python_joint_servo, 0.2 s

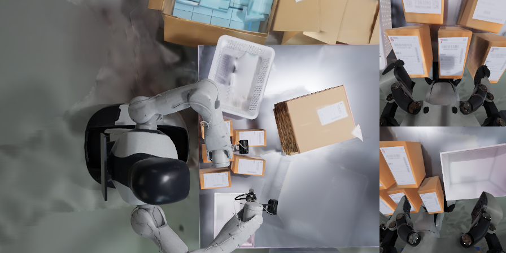R joints 45 -56 -41 -88 46 46 61, 484 -216 291, 14 -1 -99, -13 -99 0, 120. L joints -41 -75 35 -108 -99 55 -3, 371 42 229, 20 1 -98, 8 -100 1, 120. Camera 185 220 2000, 0 -3 -100, 100 -1 0
right.servo_j([0.778, -0.985, -0.718, -1.535, 0.804, 0.804, 1.057])
right.gripper.move(0.120)
left.servo_j([-0.707, -1.314, 0.611, -1.887, -1.720, 0.962, -0.058])
left.gripper.move(0.120)

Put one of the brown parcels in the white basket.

right.servo_j([0.794, -0.997, -0.742, -1.534, 0.822, 0.798, 1.046])
left.servo_j([-0.714, -1.385, 0.634, -1.896, -1.817, 0.922, 0.031])
